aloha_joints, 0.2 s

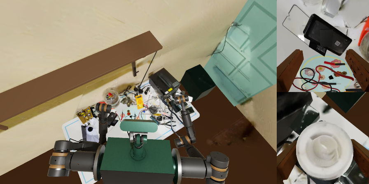R joints 157 -101 74 77 -12 -95 -149, 565 -360 108, 42 -10 -90, -26 -97 -1, 53. L joints -122 -120 119 -123 36 136 -102, 335 284 139, 1 0 -100, 100 9 1, 47. Camera 11 -9 1367, 42 3 -91, 5 -100 -1
[-2.128, -2.093, 2.084, -2.153, 0.631, 2.366, -1.776, 0.65, 2.747, -1.763, 1.292, 1.336, -0.211, -1.662, -2.593, 0.74]

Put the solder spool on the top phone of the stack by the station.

[-2.128, -2.093, 2.084, -2.153, 0.631, 2.366, -1.776, 0.66, 2.725, -1.736, 1.272, 1.294, -0.186, -1.602, -2.570, 0.57]
